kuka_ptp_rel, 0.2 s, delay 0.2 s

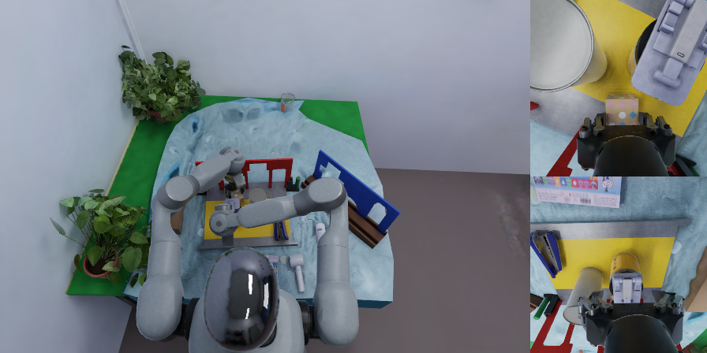R joints 29 89 -80 101 -26 -11 -74, 457 106 188, 50 4 -86, -7 100 0, 88. L joints -21 -79 98 -46 -13 -25 61, 623 109 63, 0 0 -100, -50 87 0, 56. Camera -132 -40 1397, 55 1 -84, 2 -100 1

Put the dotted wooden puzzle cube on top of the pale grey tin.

R: GRIP(88.8)
L: PTP_REL {A1 -0.27, A2 0.26, A3 -0.49, A4 -0.41, A5 0.12, A6 0.05, A7 0.56}
L: GRIP(15.4)
